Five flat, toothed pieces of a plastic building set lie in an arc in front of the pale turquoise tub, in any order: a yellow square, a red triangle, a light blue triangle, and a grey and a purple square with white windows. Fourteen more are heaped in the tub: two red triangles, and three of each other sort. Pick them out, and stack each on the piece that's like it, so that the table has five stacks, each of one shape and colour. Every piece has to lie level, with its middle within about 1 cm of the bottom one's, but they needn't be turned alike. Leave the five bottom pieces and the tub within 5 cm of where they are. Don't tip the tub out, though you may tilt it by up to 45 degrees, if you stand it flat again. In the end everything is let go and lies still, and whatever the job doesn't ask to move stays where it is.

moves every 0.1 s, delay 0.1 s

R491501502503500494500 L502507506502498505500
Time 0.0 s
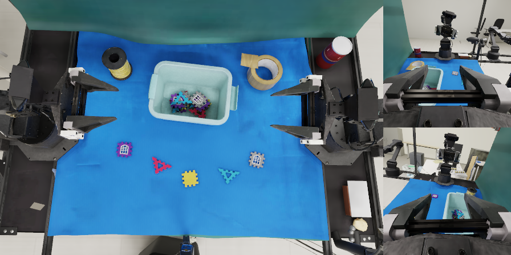C578 R547628289400499503503481598060 L463626292600497500500498400061

R482504504506501489500 L504515512503496511500
R465507509512501479500 L505528525505491521500
R453508512516501471500 L505535536506488529500
R449514516518499466500 L498538540505487533500
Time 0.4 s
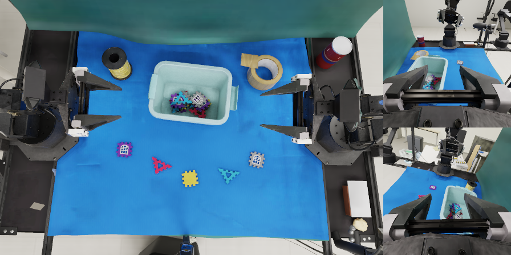C578 R539632290402518504499472596060 L464635296599515505505504400061

R451517519518498465500 L492537540504488535500
R457520521514497464500 L483535537501490535500
R460522522513495464500 L477533534498491536500
R466524524511493464500 L469528529494492535500
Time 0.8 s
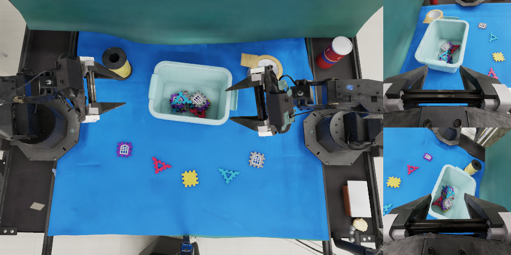C578 R523641297419558509479456587060 L459650309581555519513514402061

R470525525510493464500 L464525525493493535500
R477525525508492465500 L458519518490494534500
R481526525506490464500 L455514513488496534500
R487526526503489464500 L459506507487497528500
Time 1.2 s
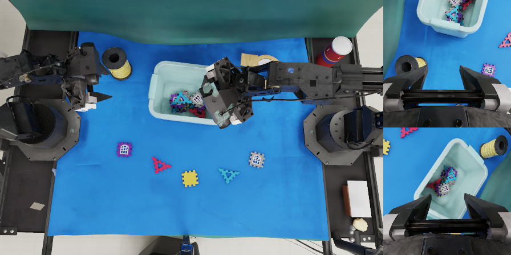C578 R513654305453588511450463579060 L445661316548586517513512402061

R492526526502489464500 L465500504488497523500
R497520522500491470500 L477496501491497515500
R500513517499493475500 L485495502493498509500
R500504511498495484500 L494495502497499503500
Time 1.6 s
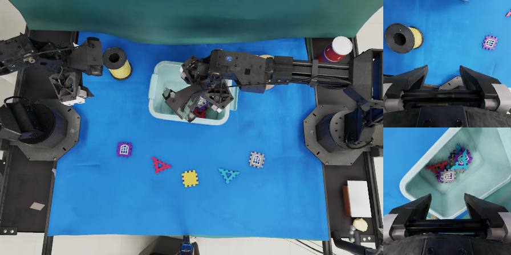C578 R511667313494599509430489570060 L433663317522597505513502401061

R500498508498496490500 L499495503
R499492504499498497500 L502495503
R498489502 L502495502
R498488501 L502494503
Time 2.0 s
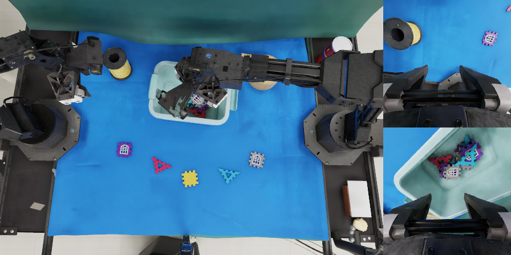C578 R512671316508599507427501568060 L432663317519598503513501401061

R498487500 L502495503
R499487501 L502496502
R498487501 L501497501
R499487501 L501498501
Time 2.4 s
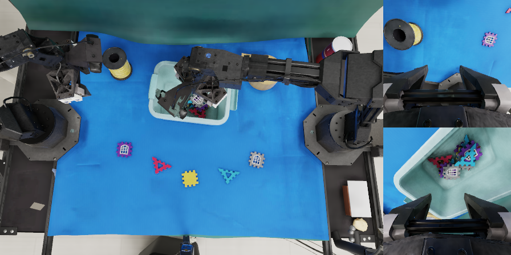C578 R511671316508599507427501568060 L432662317520598504514501401061

R499489500
R500492500
R500495500
R500498500
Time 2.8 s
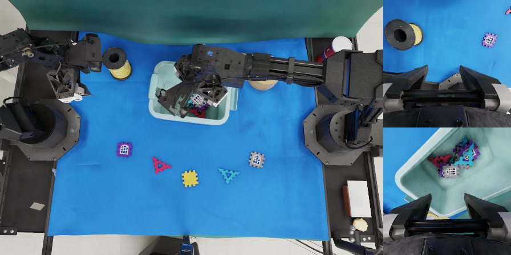C578 R511668316506600508426499568060 L432662317521598504514501401061

hold
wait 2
R500508501
R500516502
R500534504
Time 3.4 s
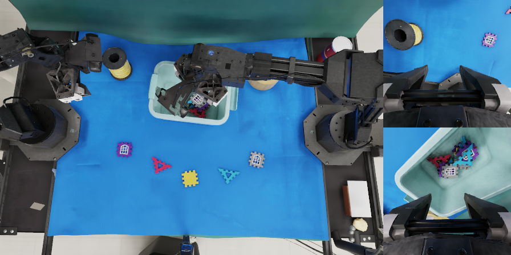C578 R511668316505600508426498568060 L432662317521598504514501401061

R502550505
R502561506499501496500
R503564507499502496500
R504557504499501496500
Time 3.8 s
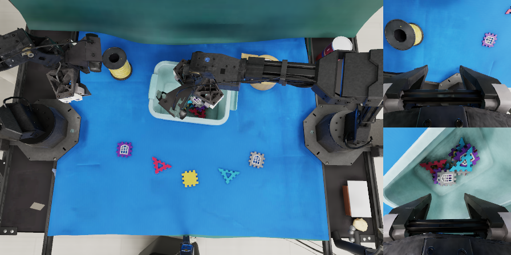C578 R509681318503600508426497568060 L432662317521598504514501401061

R505548502499501497500
R506537500499501497500
R506531499499501496500
R507523499499501496500
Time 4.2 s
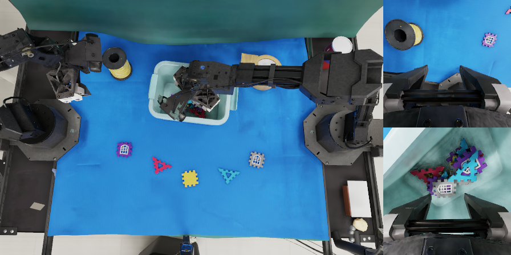C578 R509693319504600508427498568060 L432662317521598504514501401061

R506518499499501497500
R506514499500501497500
R507514498500501497500
R507513499499501497500
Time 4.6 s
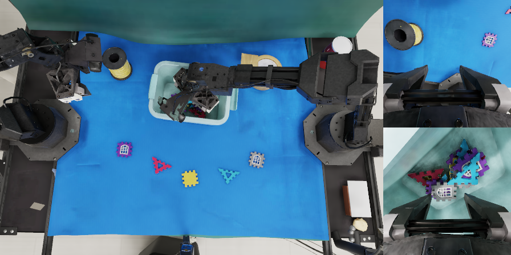C578 R509695319504600507427498568060 L432662317521598504514501401061

R506513498499500497500
R507512498499500496500
R507512498499501496500
R505509498
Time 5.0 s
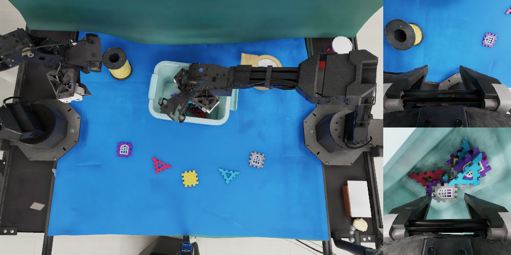C578 R509697319505600507427499568060 L432662317521598504514501401061

R503506499
R502503500
hold
hold
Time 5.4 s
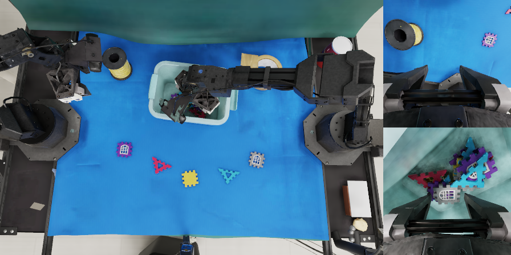C578 R510698319507600507427500568060 L432662317521598504514501401061

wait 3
R500500500500500500494
R500500501500500500494
R500500501500500500488
R500500500500500500488
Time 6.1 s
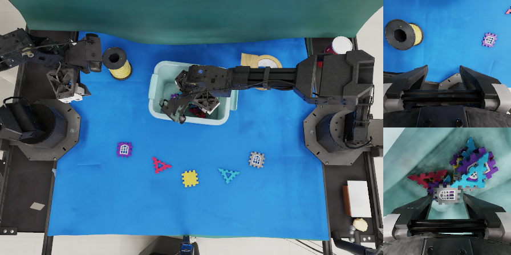C578 R511699319507600506427501569053 L432662317521598504514501401061

R500500500500500500488
R500500500500500500488
R499499500501500501488
R500500500500499500494
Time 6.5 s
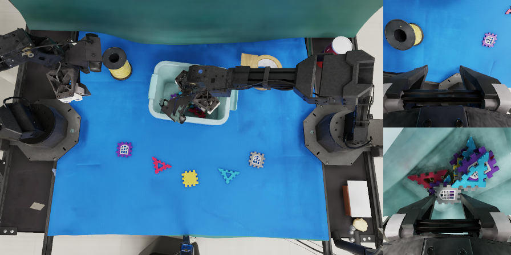C578 R511699319507600506427501569044 L432662317521598504514501401061

R500499500500499500494
R500500500500500500494
R499500500500500500504
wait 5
R499487500
R499476500
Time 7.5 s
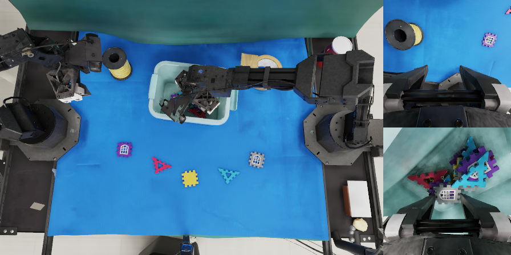C578 R511698319507600506427501569044 L432662317521598504514501401061

R500453498500498501500
R500432497501495503500
R508423488501493504500
R517425480501491504500
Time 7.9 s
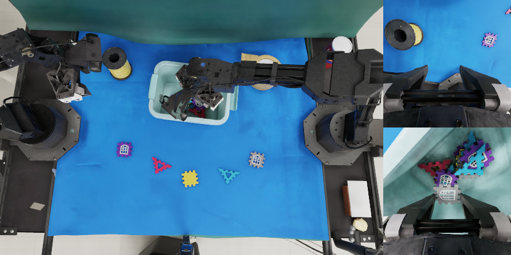C578 R513686319509599506426503567044 L432662317521598504514501401061

R530441465500489503500
R542458455500488501500
R548479449500487501500
R551493447499486501500
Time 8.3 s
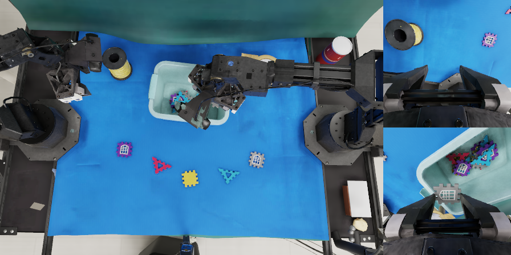C578 R523667308506600508418500558044 L432662317521598504514501401061

R552508448499486501500
R551516449500487501500
R550526452500487500500
R548531453500488500500
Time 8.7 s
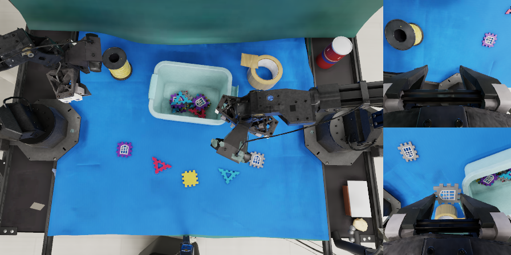C578 R541669290504600508410500544044 L432662317521598504514501401061

R546539457500489500500
R543544459499490500500
R534544468499492499500
R526541477500494499500
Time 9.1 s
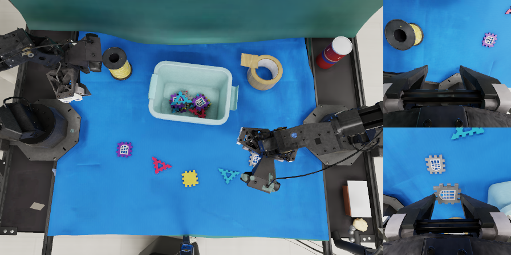C578 R555682275502600508405499531044 L432662317521598504514501401061

R516533487500497499500
R510526494
R507516498
R506509499
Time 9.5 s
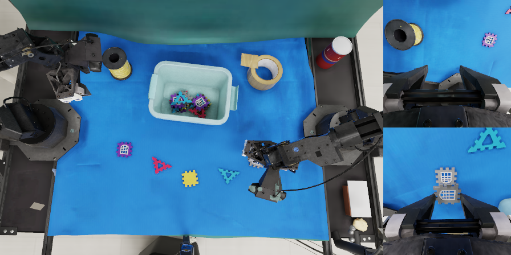C578 R559691270501600507404499528044 L432662317521598504514501401061

R505506499
R505506500
R504505500
R505505499
R504504500
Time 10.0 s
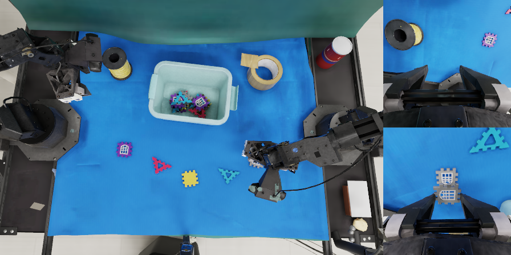C578 R560692270501600508404499528044 L432662317521598504514501401061

R502503499
hold
hold
hold
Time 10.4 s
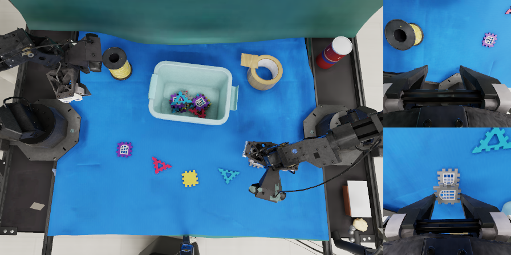C578 R561693270502600508404500527044 L432661317521598504514501401061

hold
R498505497
R496509494
R496515494
R495517495499500501500
R496516498
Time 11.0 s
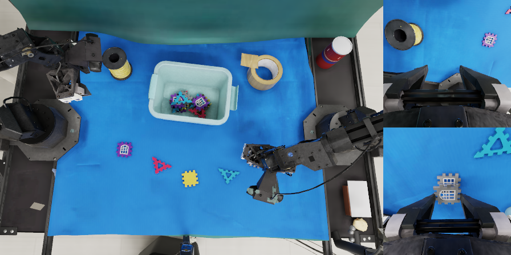C578 R560697268503600508404501527044 L432661317521598504514501401061

R499515500
R500511501
R500507501
R499503501
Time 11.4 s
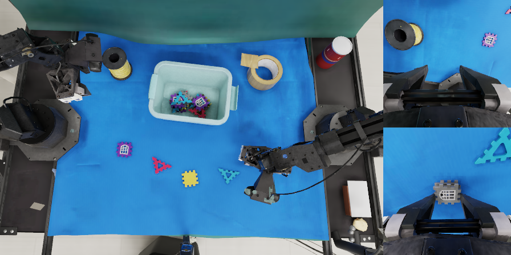C578 R559702268502600507404500527044 L432661317521598504514501401061

hold
hold
hold
hold
R500499500500501501518 L510502499499499501500
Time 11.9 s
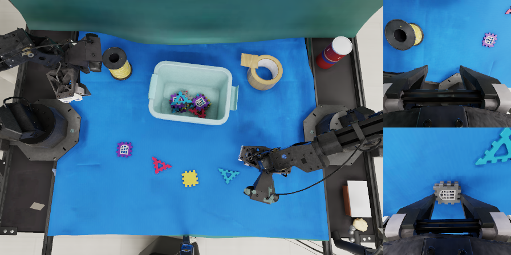C578 R559702268502600507404500527044 L432661317521598504514501401061

R499498500500501501518 L521503499
R499498501500500501512 L543504499499497501500
R500497500 L558506498499495501500
R501488502500502501500 L566508498499494501500
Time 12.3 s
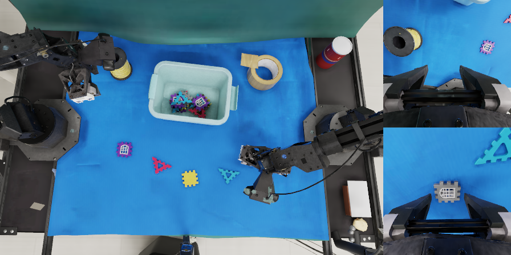C578 R559702268502600507404500528060 L441663317519598503519499402061

R502479505500505501500 L568508498499493501500
R507465520500518505500 L568509499498492501500
R512456533500530508500 L568508499498491501500
R516457542499538509500 L567509498498491501500
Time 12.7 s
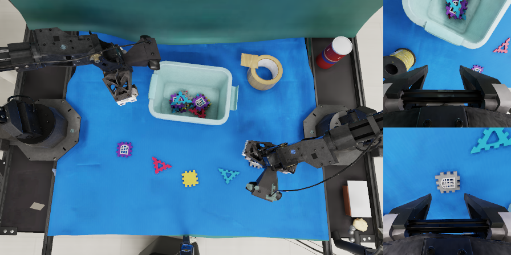C578 R561694271499600507408496540060 L464667317515599502530497405061

R518462544499540509500 L568508497499491501500
R517467542498540509500 L567509496499492501500
R517469541497541509500 L567509496499491501500
R517471541496541509500 L565511497499492501500
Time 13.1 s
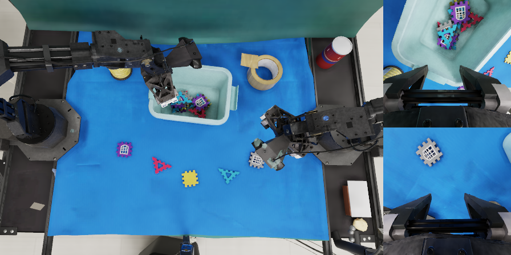C578 R567680286491599507439489579060 L487673317512599501542496409061

R517471541494541509500 L566511496499493501500
R519471543493541508500 L555512496499495500500
R520469547493542508500 L545511496500496499500
R516471543493534507500 L529507496
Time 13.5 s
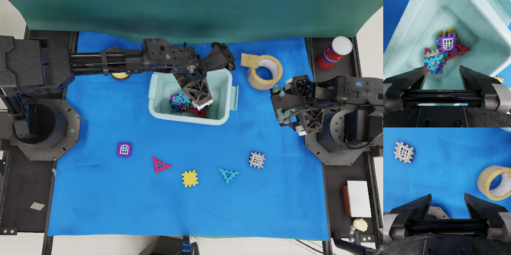C578 R574670301484598507486491599060 L507680316508600500551496414061

R511472538494527507500 L517503496
R506479527496516504500 L509496496
R502484518498510503500 L506491497
R499491509499504502500 L505489496
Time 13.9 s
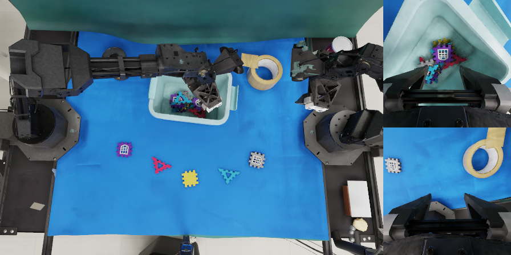C578 R579662313480598507517497598060 L512685316507600499552496415061

R497494505 L504489496
R496495504 L504489496
R496495503 L504489497
R496496503 L503490499
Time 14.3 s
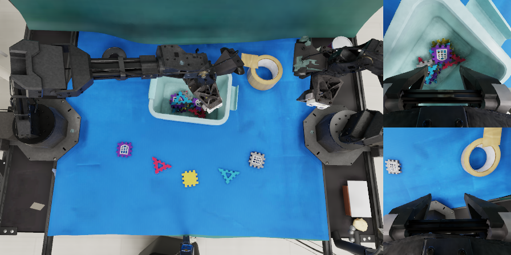C578 R580661314480598506519498598060 L512684315508600500552496415061

R495496503 L502491500
R497497502 L500494500
R498499502 L500495500
hold
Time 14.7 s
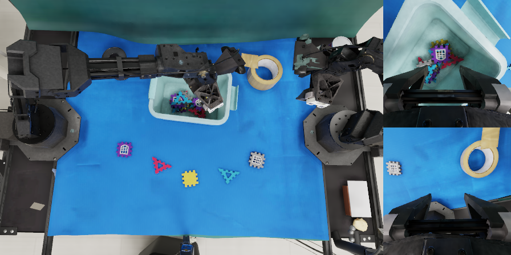C578 R579660315479597507519497598060 L513682315510600500552495414061

hold
hold
hold
L499507501501499501500
L499514503501498502500
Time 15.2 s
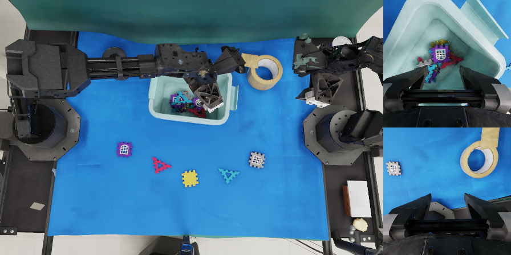C578 R579660315479597507519498598060 L513682315510599500552495415061

L499529506503497504500
L497544507504496506500
L497547505503497506500
L497543502502499505500
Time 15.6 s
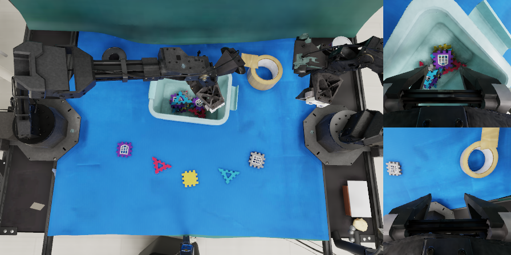C578 R579660315479597507519497598060 L514688317509599505555499417061

L497534500500500503500
L497529499500500503500
L496523499500500503500
L495519499499500504500
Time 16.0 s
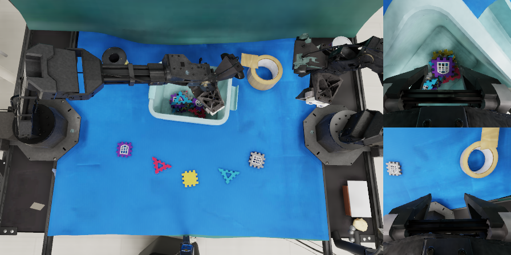C578 R579660315479597507519497598060 L515695318509599506556500417061

L494516499499500504500
L494515499499500504500
L494513500500500503500
L495512499
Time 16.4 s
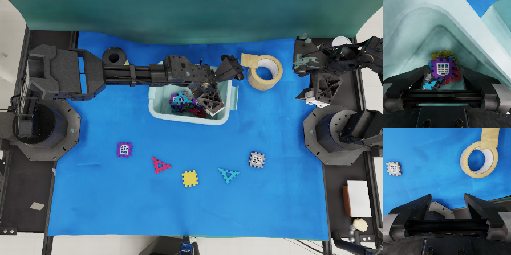C578 R579660315479597507519497598060 L515696318508599506556501417061

L495512499
L495511499499500503500
L497507499
L498504500
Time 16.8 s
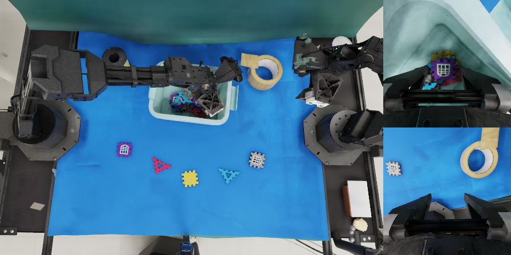C578 R579660315479597507519497598060 L514699318506600506556501417061

L498501501
hold
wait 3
L500500500500500500494
L500500501500500500494
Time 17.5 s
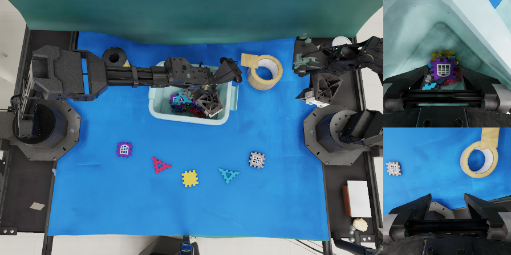C578 R579660315479597507519497598060 L514699317505600506556502417060

L500499500500500500488
L500500500500500500488
L501499500500500500488
L500500500500500500488
